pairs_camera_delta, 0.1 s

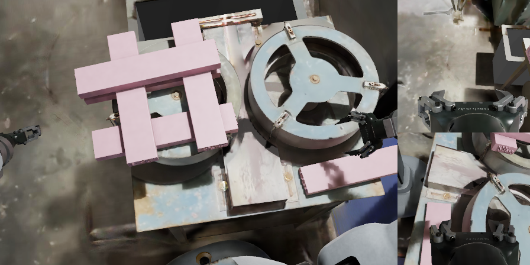R 381 16 1108, -45 18 88, -22 -97 9, 75. L -495 -9 1146, -9 -27 96, 98 -21 3, 101. Camera 1255, 0 -32 -95

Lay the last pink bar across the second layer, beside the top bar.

R: position x=+38 y=+10 z=+5 rotation rx=-3.9 ry=+0.9 rz=-0.2 grip=+1 | L: position x=+0 y=+0 z=+0 grip=+1
